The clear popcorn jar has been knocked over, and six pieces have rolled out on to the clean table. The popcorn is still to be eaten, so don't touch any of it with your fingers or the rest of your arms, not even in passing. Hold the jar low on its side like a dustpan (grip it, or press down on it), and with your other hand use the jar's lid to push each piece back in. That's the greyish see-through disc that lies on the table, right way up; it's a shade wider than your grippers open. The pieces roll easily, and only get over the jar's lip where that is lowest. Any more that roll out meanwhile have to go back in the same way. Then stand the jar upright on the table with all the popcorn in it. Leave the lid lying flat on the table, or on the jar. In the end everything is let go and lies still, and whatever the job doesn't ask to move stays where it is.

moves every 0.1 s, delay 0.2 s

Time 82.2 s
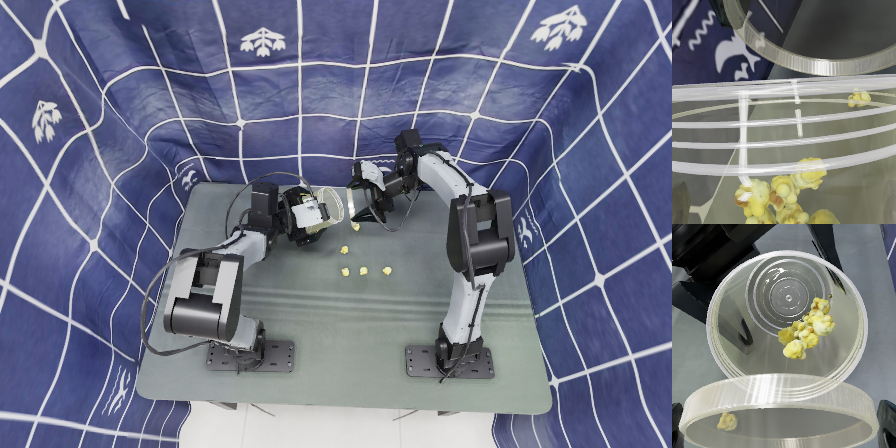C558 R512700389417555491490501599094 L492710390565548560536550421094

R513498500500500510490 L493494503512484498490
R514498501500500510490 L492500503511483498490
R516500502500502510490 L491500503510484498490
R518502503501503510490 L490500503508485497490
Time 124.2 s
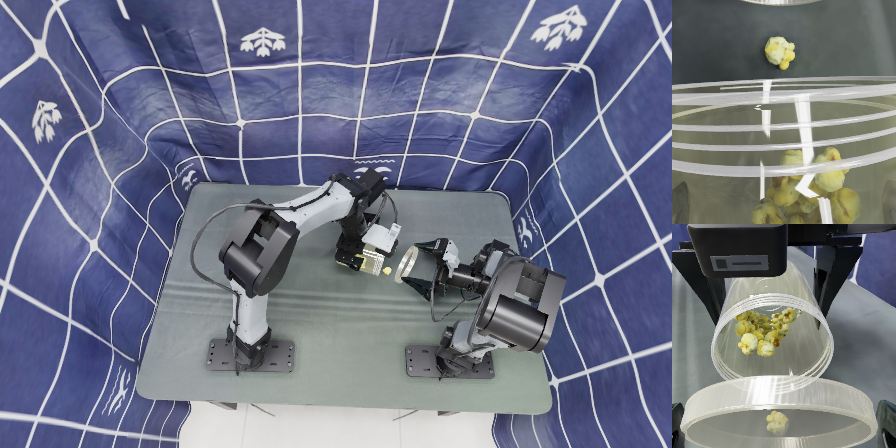C558 R547711355411524539540499592094 L521719364525596491465500406094

R498503499
R498503499
R498503499
R498503500
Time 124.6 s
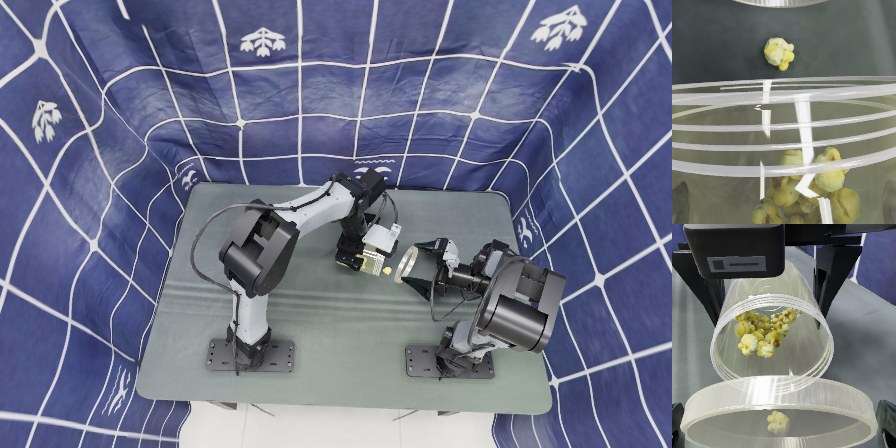C558 R547711355411524539540500592094 L521719364525596491464500407094

R498502500
R499502500
R499502500
R499502500
R499502500
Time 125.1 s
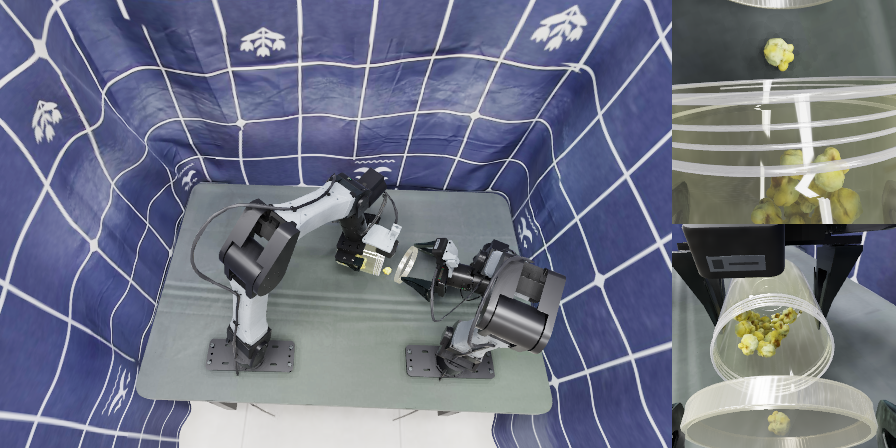C558 R547711355411524539540500592094 L521719364525596491464500407094

R499502500
R499502500
R499502500
R499502500
R499502500
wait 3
R499507501 L502505500502499504490
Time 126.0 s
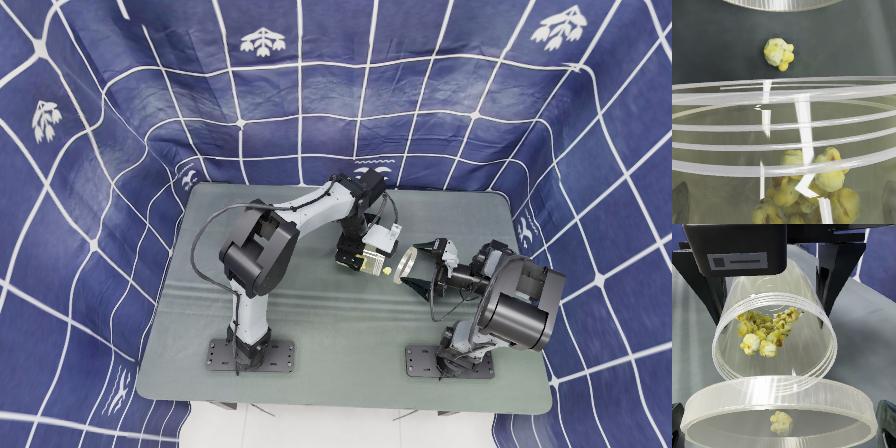C558 R546712355411524538540501592094 L521719364525596491464500407094

R498514501500498500490 L503510500504499508490
R497518499498498501490 L503514500506499510490
R496518498498498501490 L501514503507498511490
R495513499 L499509505507497509490
R495509499499498501490 L498507505506497507490
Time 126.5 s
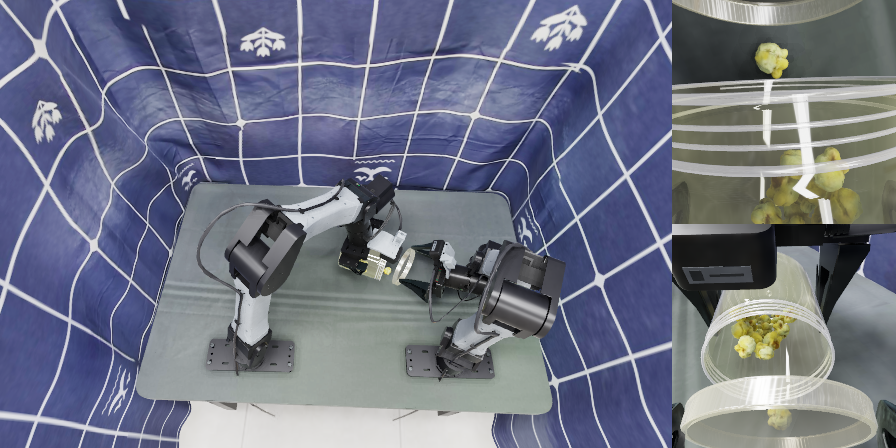C558 R546716356410524537538501592094 L523722362519598493463501407094

R491506501496496501490 L498503505504498504490
R487506503496494500490 L497502504503499503490
R487503504496495500490 L497502503
R489501504494497501490 L498502502
